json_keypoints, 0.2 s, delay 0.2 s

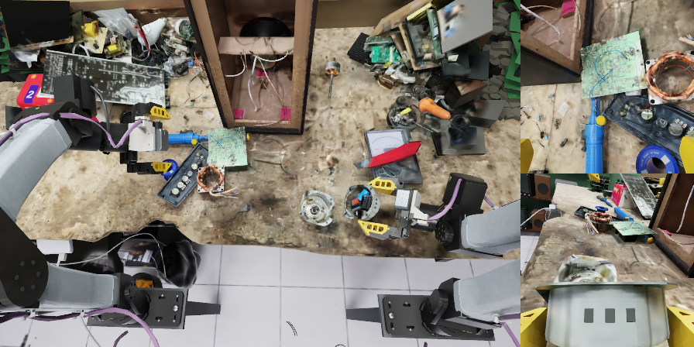R 216 -184 78, 27 96 -11, 95 -25 19, 71. L 335 253 152, 32 -65 -69, -91 -1 -41, 92. Camera 0 -6 726, 41 7 -91, 3 -100 -7
{"right": {"points": [183.7, -299.3, 90.2, 172.6, -173.2, 68.8, 259.4, -195.7, 86.3]}, "left": {"points": [296.8, 330.0, 234.7, 284.3, 251.8, 128.5, 386.6, 253.2, 174.8]}}

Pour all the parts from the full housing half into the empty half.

{"right": {"points": [184.9, -259.9, 112.6, 180.3, -143.8, 62.5, 256.9, -161.8, 78.0]}, "left": {"points": [296.8, 330.0, 234.7, 284.2, 251.8, 128.5, 386.8, 253.2, 174.9]}}
